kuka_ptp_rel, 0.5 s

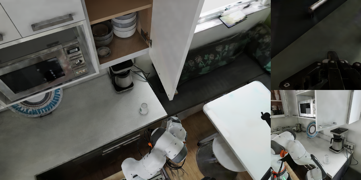R joints -84 30 20 -134 58 123 -98, 343 -283 -100, 66 54 -52, 1 69 73, 0. Camera -164 77 1529, 48 -22 -85, -41 -91 0

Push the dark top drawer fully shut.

PTP_REL {A1 1.07, A2 1.44, A3 0.79, A4 2.04, A5 0.70, A6 -0.10, A7 0.92}
GRIP(0.0)
